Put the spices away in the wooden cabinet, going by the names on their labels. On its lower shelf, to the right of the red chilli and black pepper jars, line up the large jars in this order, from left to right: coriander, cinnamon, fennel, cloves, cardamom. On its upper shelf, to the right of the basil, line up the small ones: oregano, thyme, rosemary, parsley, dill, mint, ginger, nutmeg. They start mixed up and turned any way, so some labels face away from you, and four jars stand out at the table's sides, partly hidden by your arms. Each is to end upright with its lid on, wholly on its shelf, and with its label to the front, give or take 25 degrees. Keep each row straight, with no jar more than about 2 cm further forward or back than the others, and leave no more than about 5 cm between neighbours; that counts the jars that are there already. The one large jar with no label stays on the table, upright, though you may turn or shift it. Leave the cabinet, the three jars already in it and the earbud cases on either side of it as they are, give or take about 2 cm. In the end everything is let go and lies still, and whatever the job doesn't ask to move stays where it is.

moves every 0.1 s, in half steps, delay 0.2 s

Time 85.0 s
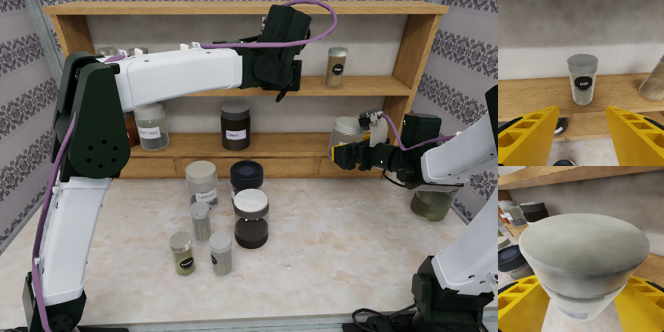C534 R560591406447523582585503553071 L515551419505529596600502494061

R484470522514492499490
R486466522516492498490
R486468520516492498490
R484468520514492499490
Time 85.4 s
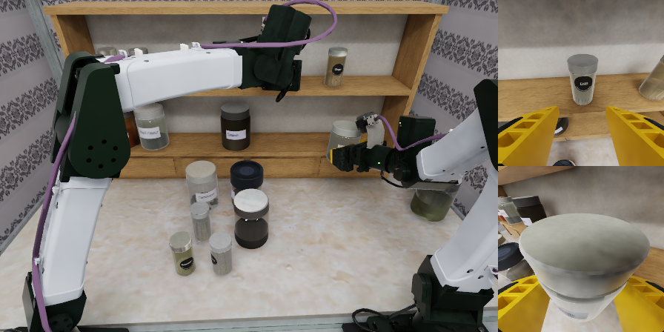C534 R560595408447526581585506553071 L515551419505529596600502494061

R486474516512492499490
R487484507508492499490
R490496501504494500490
R494504499
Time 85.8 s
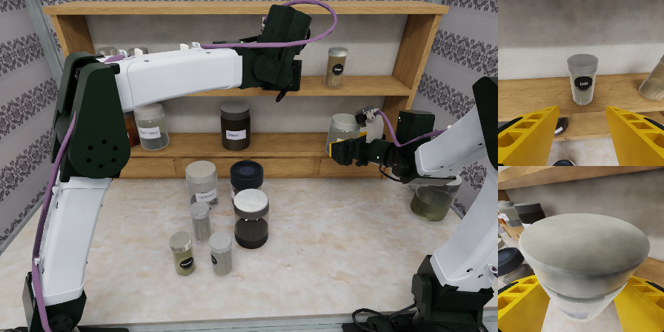C534 R560591411446522582584502554071 L515551419505529596600502494061

R496504498
hold
hold
hold
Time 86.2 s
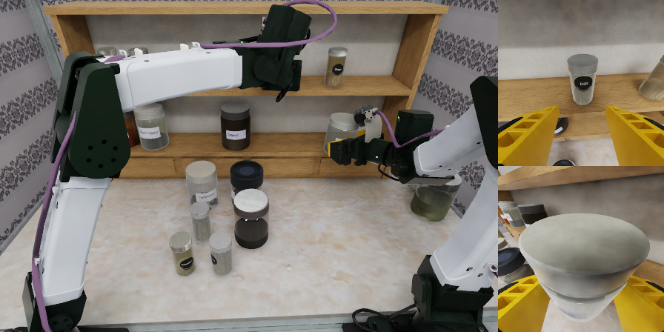C534 R559591411445521581583502556071 L515551419505529596600502494061

R492502523502502500490 L478486498507496491505
R483500548506504499490 L453474497514490480505
R479510563504504500490 L406486488516484478500
R485514566504506500490 L365470482519478474500
R494522561500508500490 L339462477521472472500
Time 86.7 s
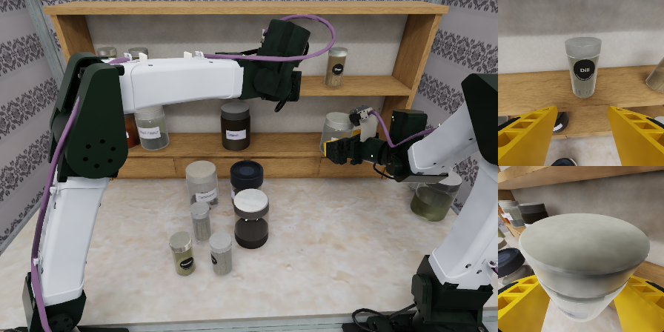C534 R556592415443521579581501558071 L514558419504531595600504495066

R498528559498510500490 L339462479523472471500
R500528552496510500490 L347486480520472478500
R499526548494510501490 L351512482516474484500
R499522546494508503490 L353524483515474486500
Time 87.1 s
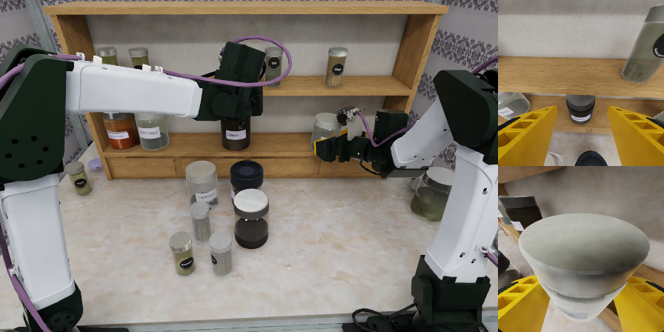C534 R552597424442522579581501559071 L490565415494529596600499506066

R501522546492508503490 L355526483515474486500
R502524542492508503490 L359518483517476486500
R504526536490510501490 L364512484519480486500
R505528532488510503490 L368526490515482488500
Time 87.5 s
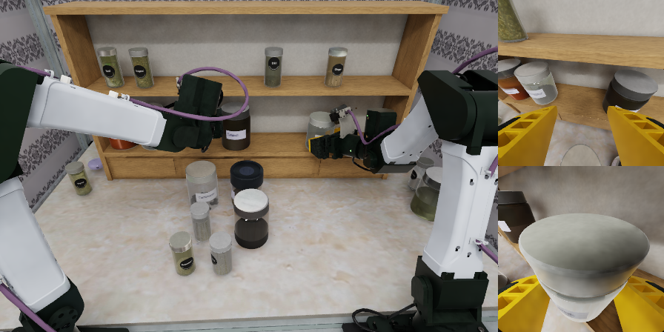C534 R550599431442521579580499560071 L465578412481530593598500520066

R505528530488508503490 L371542494513482493500
R508520521490508503490 L373540495513484495500
R509510511492508503490 L375534493516486496500
R508510503490508503490 L373528497518486496500
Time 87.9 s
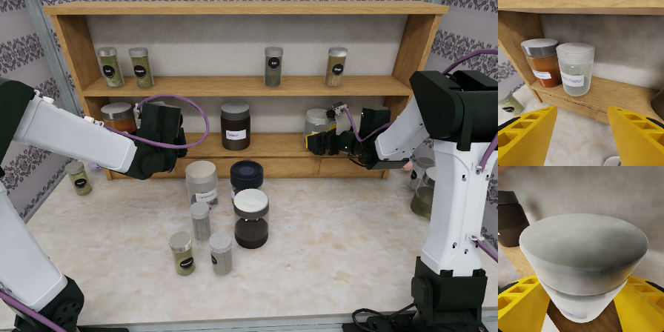C534 R549599436442520579580498560070 L444589409470530590595498532066

R510510503490508503490 L373530499518486498500
R510510503490508503490 L371542498512486501500
R510510503490508503490 L371546494510486503500
R510510503490508503524 L382546490506486503500
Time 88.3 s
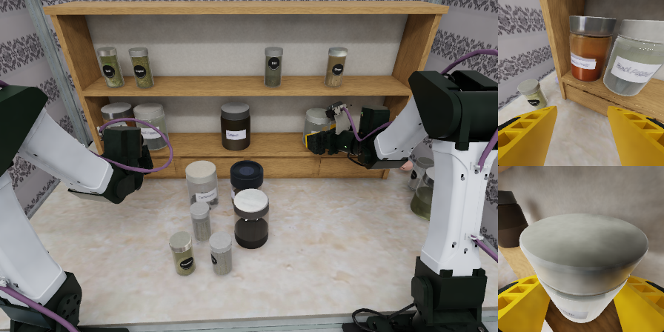C534 R549599437442519579580498560070 L417603406457530585589497546066

R510510503490508503524 L392544489504486504500
R508506503490508503521 L420542486496488500500
R508508499490508501500 L436544483490488501500
R506510495490506501500 L467524491494494501500
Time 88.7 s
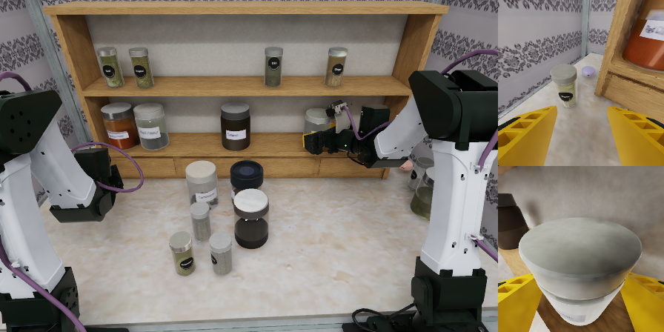C534 R550598437442519579581498559093 L395616401446534577582499557066

R503510494492504501500 L486510498
R501510494492502501500 L496494504
R501510492492502501500 L497488506
R501510492492500501500 L496490504
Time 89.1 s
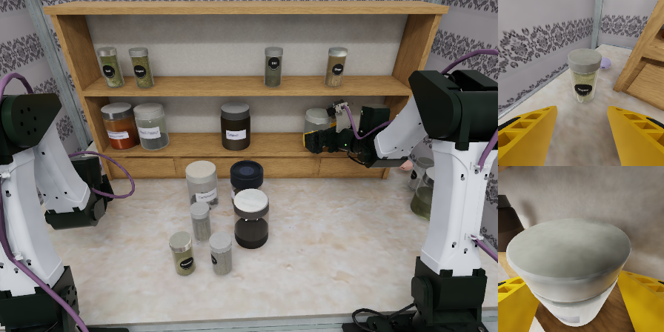C534 R550598438444519581582499557093 L389622399443538573579502561066

R501510492492500501500 L496490504
R501510492492500499500 L496492504
R501508494494500499500 L496494502
R501506494 L498494502
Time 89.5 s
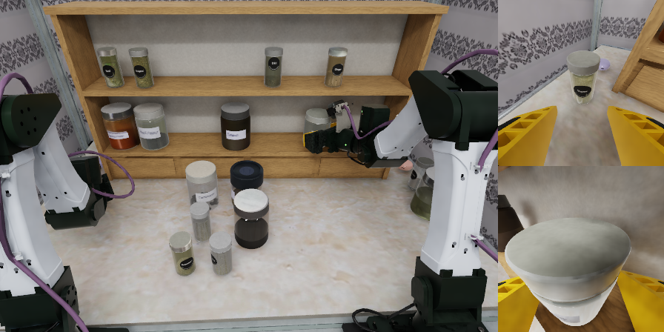C534 R551598438444520581582500557093 L389621399443537574580501561066

R502502496 L498496502
R500502496
R500504496
R500504498
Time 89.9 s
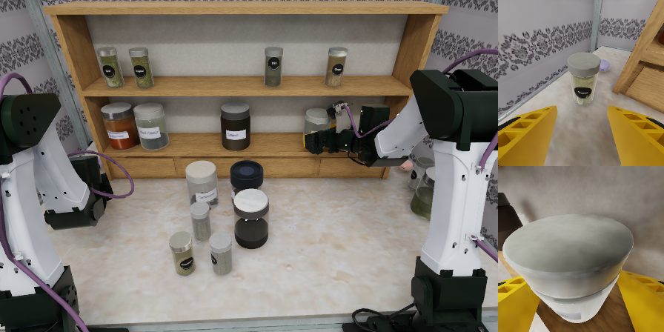C534 R551599437444521580582501557093 L389621399443536574580502561066

R500506498
R500504498
R500504498
R500504498
R500504498
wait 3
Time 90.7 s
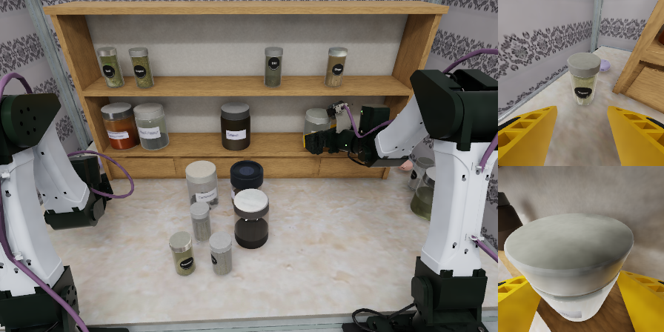C534 R551599437444522580582501557093 L389621399443536574580502561066

hold
R513488487 L489488531511506505500
R524476475 L479476563519510508500
R529468471504500500500 L464488578521508510500
R527462475506500501500 L458504579517506510500
R529470475 L467530550505502506500
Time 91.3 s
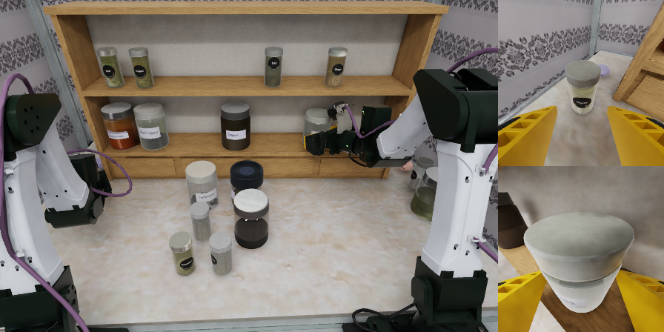C534 R551598435445522580582501557093 L386619404444532576580500560066

R525478473502498500500 L475546527494500501500
R523484473 L489534509494500499500
R521488474 L496522504
R521486470502494500500 L500514502
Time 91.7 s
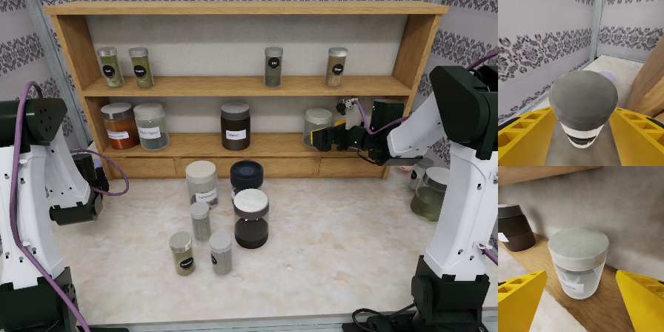C534 R554593431446520581583500555093 L380623412443529577580500560066

R520486466502492500500 L502512502
R527488451500490500500 L502512502496500500460
R534490438498490500500 L502512502496500500460
R538498446496494502500 L502512502498500500460
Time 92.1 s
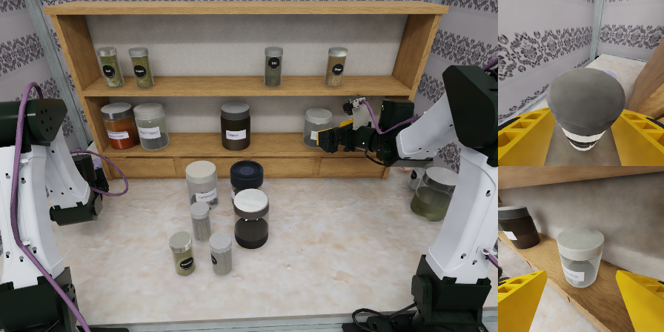C534 R557590426445520581583500556093 L380624412443529577580500560056

R538506458494498503500 L502512500498500500460
R524514477494498503500 L502512498496500500460
R511518487494498501500 L502512496496500498460
R503510494 L504504485488498497490
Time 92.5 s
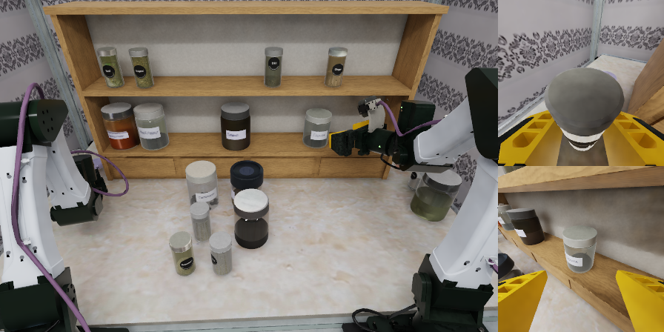C534 R563588419445519581583500556093 L380624413443528577580500560043

R504506496 L507496473479498494490
R504504496 L521458472479496494490
R504504496 L531422469481496496490
R504504498 L546396475494496501490
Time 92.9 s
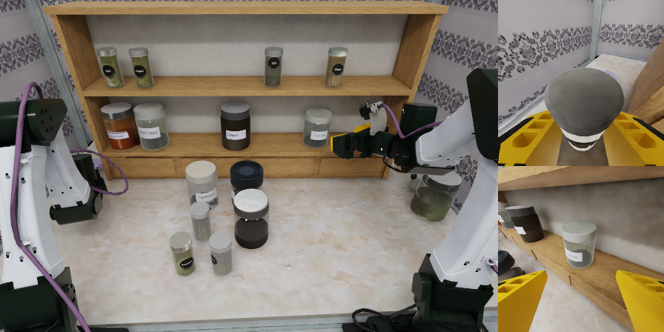C534 R564590418446521581583501556093 L380624412443531576580502560043

R504502498 L554386480504496502490
L560400476502492502490
L559414470498490500490
L573402466496492500490
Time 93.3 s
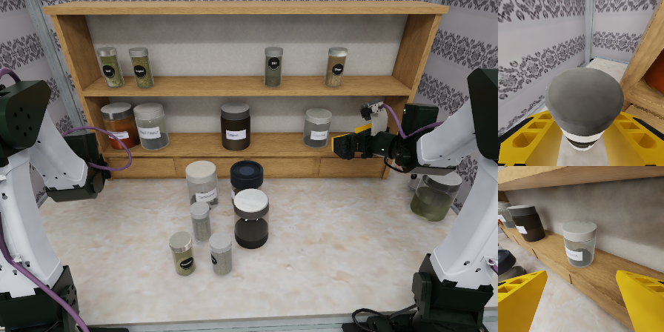C534 R564590417445521581583501556093 L387611411445534576582505557043

L585384465498494502490
L600356475504502502490
L605344481508508501490
L607346481508518499490
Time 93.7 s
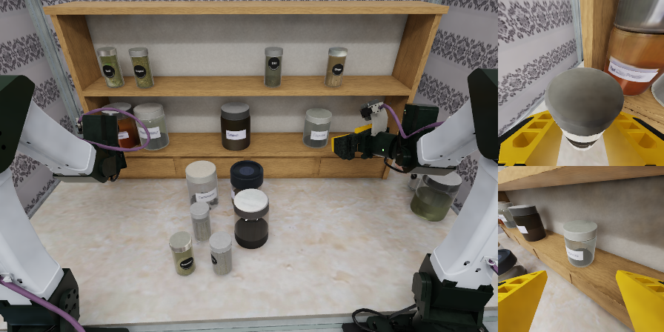C534 R564590417444521580582501557093 L404599408448538576584509553043

L608352478506526497490
L610358474506534495490
L612356472506540495490
L614366478504544496490
